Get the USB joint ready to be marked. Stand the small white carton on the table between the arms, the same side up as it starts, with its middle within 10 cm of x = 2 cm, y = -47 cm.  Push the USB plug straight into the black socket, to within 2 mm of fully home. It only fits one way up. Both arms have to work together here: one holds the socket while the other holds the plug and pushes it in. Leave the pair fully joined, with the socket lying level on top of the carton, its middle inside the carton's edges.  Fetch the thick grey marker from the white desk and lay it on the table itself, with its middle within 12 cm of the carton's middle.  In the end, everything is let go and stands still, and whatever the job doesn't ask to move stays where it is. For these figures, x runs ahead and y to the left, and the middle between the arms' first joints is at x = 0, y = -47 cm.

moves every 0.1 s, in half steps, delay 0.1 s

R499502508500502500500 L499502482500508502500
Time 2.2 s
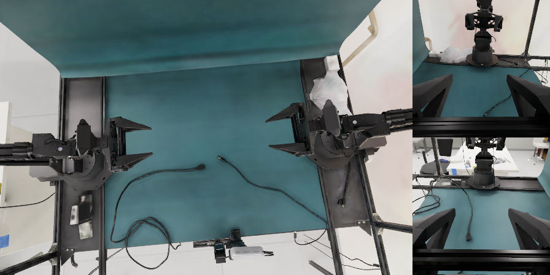C578 R547677285401502489489498599066 L461676279599498512512496401067

R499504516500506498500 L499504464500514506500
R498506530500510498500 L494506437503524510500
R497510538498514498500 L490504417503532512500
R497508538498514498500 L491498423501530508500
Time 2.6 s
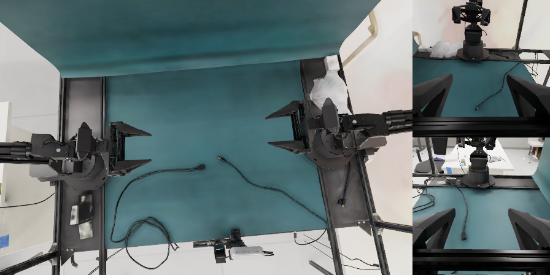C578 R546678289400503495495497600066 L460679271600505501501496400067

R497510542498516496500 L487494425503530508500
R496514550498518496500 L483492423503532508500
R499516546498516496500 L483488429504530506500
R500514550500518496500 L477490426504530506500
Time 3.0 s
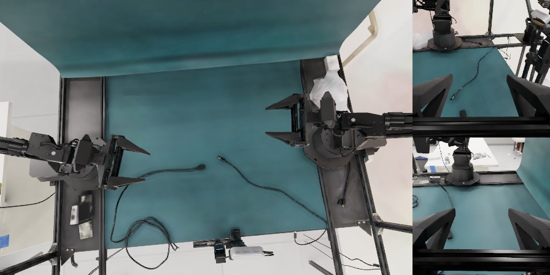C578 R546680297400505506506498600066 L457680258598512483483496402067

R502514552500518496500 L473490426505532508500
R503514548498516496500 L475488432504528506500
R505514548498516496500 L469490432506530506500
R506516553500518494500 L463490429505532508500
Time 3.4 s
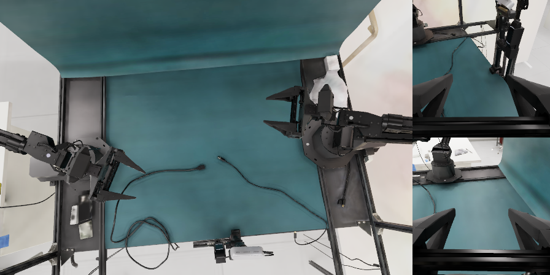C578 R547682306402507516516498599066 L453682247592519467467496406067

R507512545500516496500 L466490437506530506500
R509514547498518496500 L460488439506530506500
R512516551496518496500 L454490439508532507500
R511514545496516496500 L458490445506528504500
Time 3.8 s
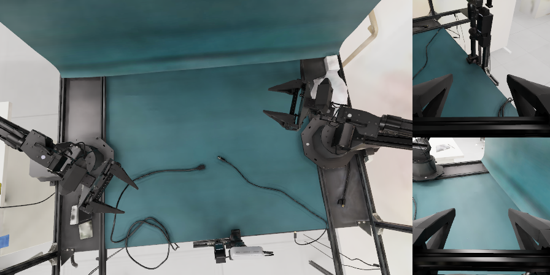C578 R549684315404510527527497596066 L445683236583527451450497414067

R515512547498518498500 L454490445506530504500
R517516549498518496500 L448490444508534505500
R515514543498516498500 L453490453506530504500
R519514547496518496500 L447490454506530504500
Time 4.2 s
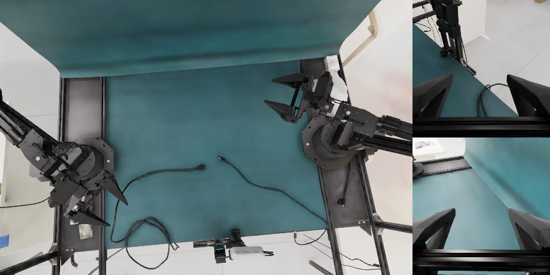C578 R552686324408512538538497592066 L437684227571534438435498424067

R523514550496520496500 L441490452508532507500
R521514544496518498500 L447490458508530505500
R523514546496518498500 L443494462508530505500
R525516546496518498500 L439498462510532505500
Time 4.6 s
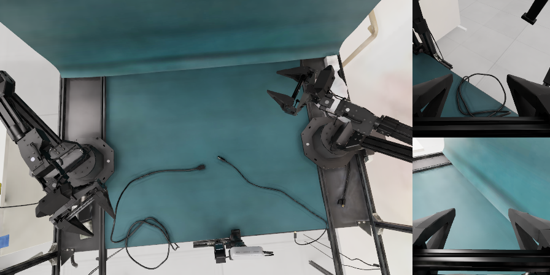C578 R555689332413515548548497588066 L428686221558541429423498436067

R523512542496516498500 L444494464506530502500
R527514540496518498500 L440498470508530503500
R531514544496518498500 L434504471510532505500
R525514538496516498500 L440502474508530503500
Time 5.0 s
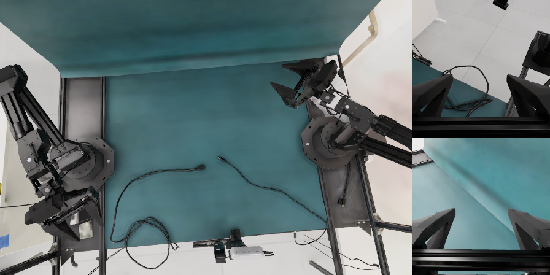C578 R560691339420517557557497582066 L417688216542547422413498451067

R531512540496518498500 L437502478508532503500
R533516540496520498500 L431504481510534501500
R532512536496518498500 L439504484510528503500
R535514537496518500500 L433502485510532503500
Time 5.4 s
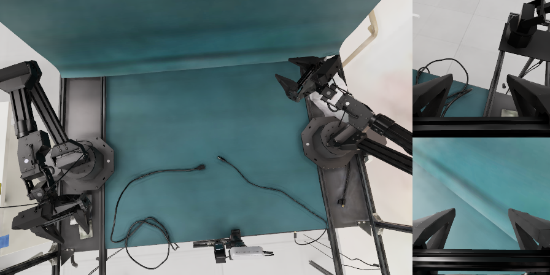C578 R566693347427520566566497575066 L405691213526553419405498469067

R541514539496520498500 L431506489512534501500
R534512532496516500500 L442502492508528501500
R538514533494518500500 L436502495508530501500
R542516535494520500500 L430504499510534499500
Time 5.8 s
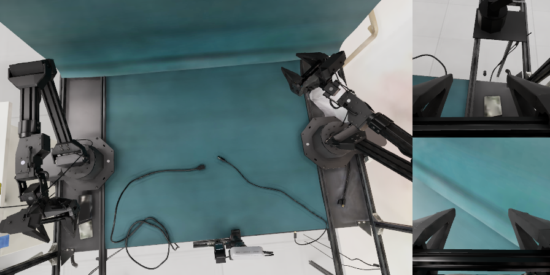C578 R572695353435522573574497567066 L395694212512559420401498485067

R536514529496516500500 L440504498508530499500
R540514529496518500500 L438504504510530499500
R548516531494520498500 L431506509512534499500
R538512527496516500500 L441502508508530499500
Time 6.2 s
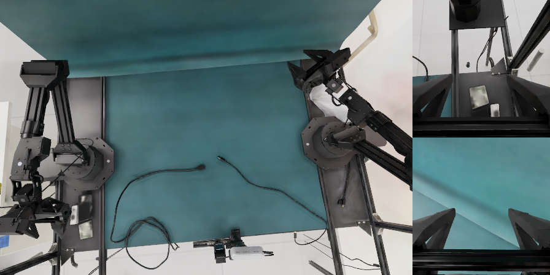C578 R580698359444525579581497558066 L384697214496565424400499504067

R542512527496518500500 L440506504508530499500
R548512527496518500500 L434514501510532497500
R542510523496516500500 L438508500508530497500
R541510519496516502500 L439512490506526496495
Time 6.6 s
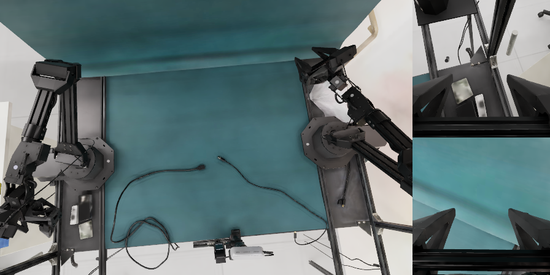C578 R589700364454527584587497549066 L373700215483570431403499522067

R537508517498514502500 L437518478506524496495
R543510519496516502500 L426522471506528496500
R533508514498514502500 L446510476502520498500
R531508512498512500500 L445510480502520498495
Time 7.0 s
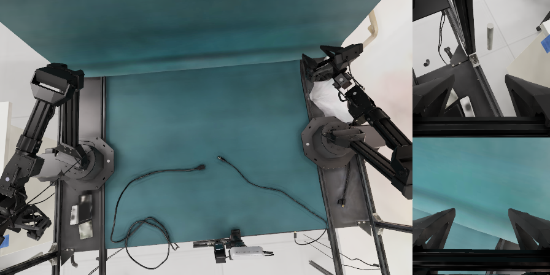C578 R595702367462529588591498541066 L363706212477575438406499535063

R535508513496514500500 L437512479502522498495
R545512515496518502500 L421518478502528498500
R533506510498512502500 L437510481500522498500
R533508510496512502500 L437510487500520498495
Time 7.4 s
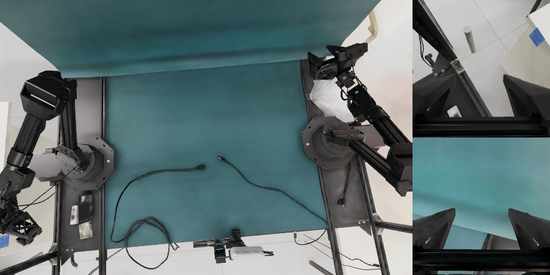C578 R602704369469531590594497534066 L353711210471578445411499546058

R535512509494512500500 L429512489502522498495
R541514511494514500500 L416516490502526498500
R531510510496512500500 L434508491500520500500
R529512510494510502500 L434508495500518500500
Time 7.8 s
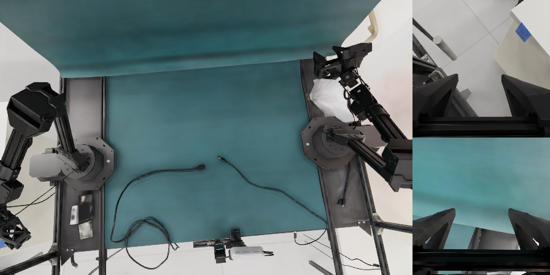C578 R608707370476535591596498527066 L342716209466581452417499556054

R529516510492508499500 L426510499500520498500
R537518513490510497500 L414514504502524496500
R527508512494506498500 L434506503500520498500
R525508512494506500500 L435506505498518500491
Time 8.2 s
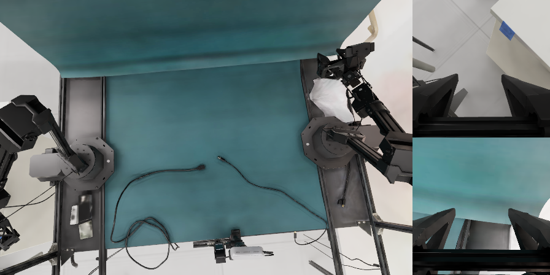C578 R613712371481542589597498522066 L331721210464584459424499565054

R529512512492506499500 L427510509500520500491
R533518512490508497500 L413512514500524498495
R523510512492506497500 L433506511500518500500
R523510512492506499500 L435504513500518500500
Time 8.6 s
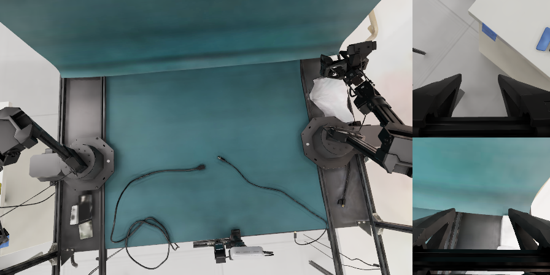C578 R618716372484548586598497519066 L321726212462586465431499573045

R529514512490506499500 L429506517498520500500
R537520511488508497500 L416508524500524498500
R527512510492506497500 L432502521498518500500
R528512508492506499500 L434502523500518500492
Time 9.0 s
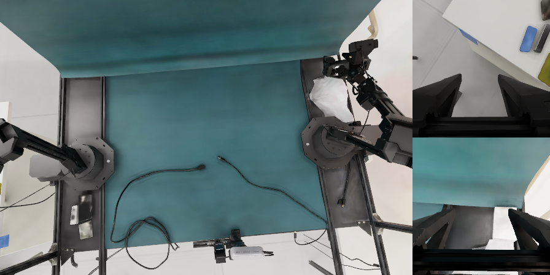C578 R623721372488555583599498516066 L310730216462588471439500580045

R531516508490506499500 L430506527500518500492
R537518509488508499500 L421510535500522498495
R529510510492506497500 L438502530498518500500
R526510508494506498500 L440500532498516500495
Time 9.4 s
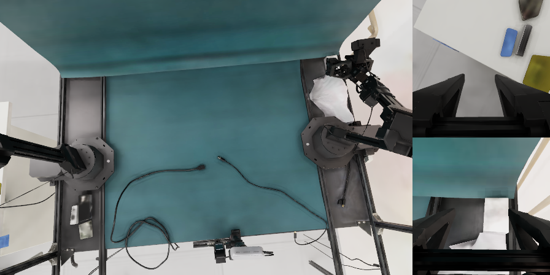C578 R628725373491561579599498513066 L300735221462589477448500585037

R522508508494506500500 L440500532498516500495
R524506508496506500500 L442500532500516500500
R522504508496504500500 L448496530500514502500
R520502507 L456492523500512502500
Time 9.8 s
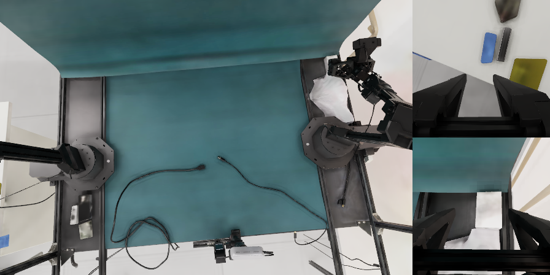C578 R631728373493565576599498511066 L293738226463591481454500589032

R512498507500502500500 L469488514498508504500
R507494509500502500495 L471486512498508504500
R507494509500502498495 L473484512498508504500
R508494507 L471484514498508504500
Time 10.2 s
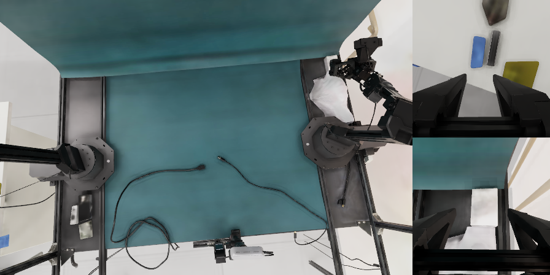C578 R632729373493567574599499510062 L290740228463591483457499590032

R508494507 L473484514498508504500
R508494507500502500500 L473484514498508504500
R510494507 L473484514498506504500
R509494509 L475482512498506504500
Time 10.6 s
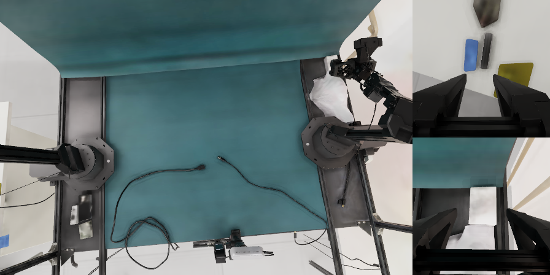C578 R633730373493568573599498510062 L287741230463592484459499591032

R507492509 L479480509498506504500
R505490508 L484478503498504506500
R505488508 L486478501496502506500
R503490508 L486478501496502506500
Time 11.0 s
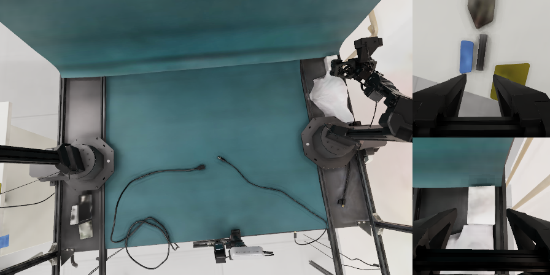C578 R633730373494568573600499510062 L286741231464592485460500592032

R503490508 L486478501498504506500
R504490506 L484478503498504506500
R504488506 L486478501498502506500
R504488506 L486478501498502506500
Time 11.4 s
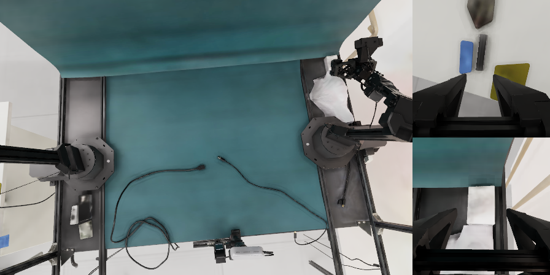C578 R633730373494568573599499510062 L286741231464592485461500592032

R505488508 L488478501498502506500
R503488508 L486478501496502506500
R503488508 L486478501496502506500
R503488508 L486478501498502506500
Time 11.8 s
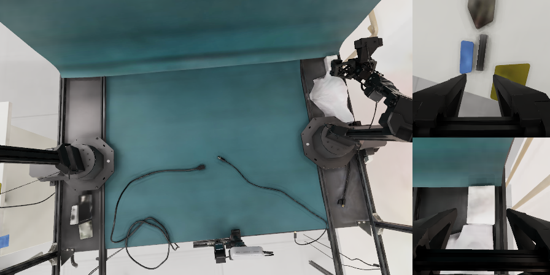C578 R633730373494568573599499510062 L286741231464592484460500592032

R503488508 L486478503498502506500
R503488508 L486478501498502506500
R503488508 L486478501498504506500
R504490506 L486478501498504506500
R504490506 L486478501498502506500
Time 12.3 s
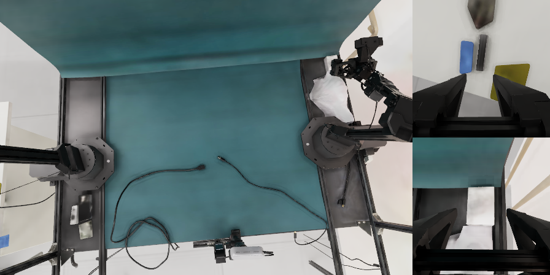C578 R634730373494568573599498510062 L286741231464592485461500592032

R504490506 L486478501498502506500
R502492506 L486476501498502506500
R502492504 L486476499496502506500
R502492504 L488478499498502506500
R502492504 L486476501498502506500
